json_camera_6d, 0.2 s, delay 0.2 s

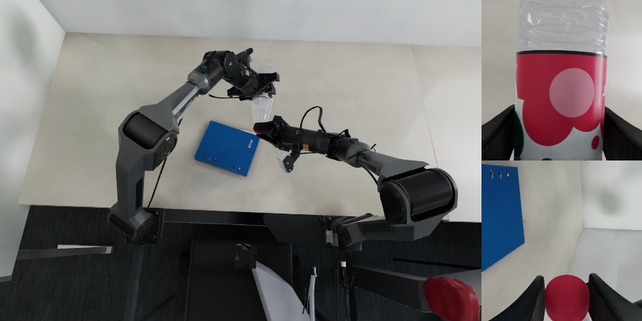R 55 -86 764, -87 -23 43, -31 -42 -85, 31. L 71 -209 821, 54 12 83, 84 -15 -52, 59. Camera 878, 1 -29 -96
{"right": {"position": [0.055, -0.086, 0.764], "rotation": [-0.380, 0.876, -0.296, -0.309, -0.422, -0.852], "gripper": 0.031}, "left": {"position": [0.071, -0.209, 0.821], "rotation": [-0.067, -0.981, 0.183, 0.838, -0.155, -0.523], "gripper": 0.059}}

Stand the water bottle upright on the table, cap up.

{"right": {"position": [0.057, -0.086, 0.766], "rotation": [-0.383, 0.875, -0.296, -0.312, -0.424, -0.850], "gripper": 0.023}, "left": {"position": [0.071, -0.208, 0.820], "rotation": [-0.060, -0.981, 0.184, 0.838, -0.150, -0.524], "gripper": 0.099}}
